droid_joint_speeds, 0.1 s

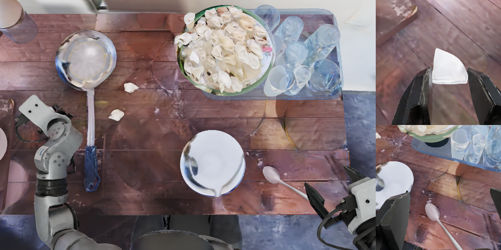R joints 38 -61 -98 -35 71 80 52, 165 -277 244, 74 33 -58, 38 -92 -3, 80. L joints -28 51 2 6 -87 37 70, 338 355 53, 50 55 -67, 74 -67 0, 35. Camera 150 -7 865, 19 0 -98, 0 -100 0

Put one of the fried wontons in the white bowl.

[0.00, 0.00, 0.00, 0.00, 0.00, 0.00, 0.00, 0.00, 0.36, 0.25, 0.05, -0.57, -0.15, 0.23, -0.28, 0.60]
